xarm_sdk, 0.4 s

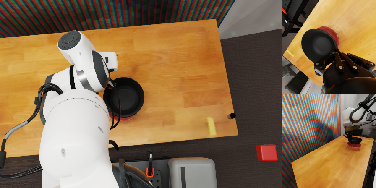R 518 83 134, -10 -16 -98, 58 79 -19, 5. Camera 271 -50 1012, 23 0 -97, -1 -100 0
arm.set_servo_cartesian([518.3, 83.5, 133.8, -169.0, 0.7, 144.2])
arm.set_gripper_position(50)

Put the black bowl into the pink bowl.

arm.set_servo_cartesian([518.8, 98.0, 82.3, -170.1, 1.1, 142.5])
arm.set_gripper_position(5)
